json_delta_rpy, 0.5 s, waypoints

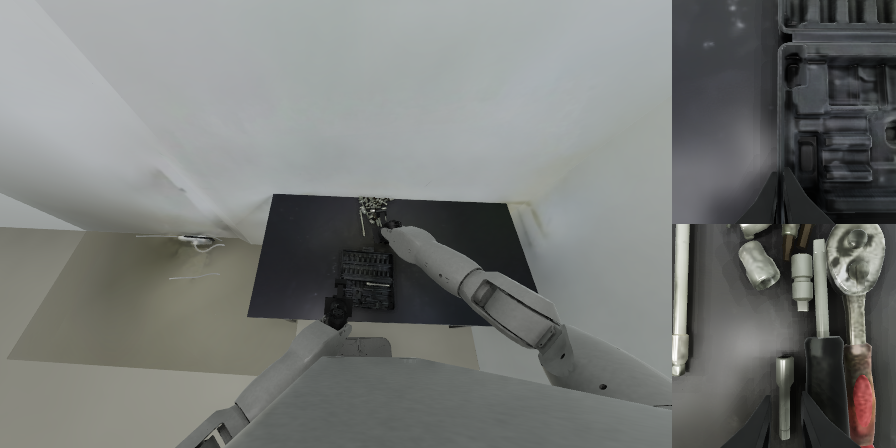R 599 -135 26, 34 6 -94, 17 -98 0, 18. L 321 54 27, 53 -3 -85, -8 -100 -2, 4. Base. Head 0 63. Camera 162 57 976, 46 1 -89, 1 -100 -1

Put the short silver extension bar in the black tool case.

{"right": {"position": {"x": 0.5, "y": -3.0, "z": -10.2}, "rotation": {"roll": 0.6, "pitch": 0.4, "yaw": -0.1}, "grip": 0.19}, "left": {"position": {"x": 1.0, "y": -3.5, "z": 2.0}, "rotation": {"roll": -0.9, "pitch": 0.1, "yaw": -0.2}, "grip": 0.00}, "base": {"forward": -0.8, "left": -0.7, "turn_left": 0.0}}
